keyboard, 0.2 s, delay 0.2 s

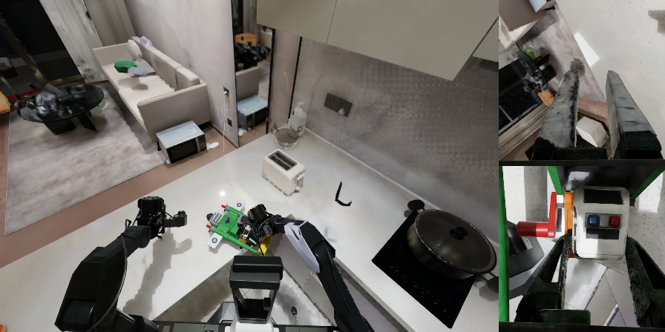R 0 920 441, -40 89 24, 48 -2 88, 41. L -348 727 442, -19 69 70, -4 71 -70, 22. Camera 966, 0 72 70, 100 0 0

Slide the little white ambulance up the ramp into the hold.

R> f3 s1 x3
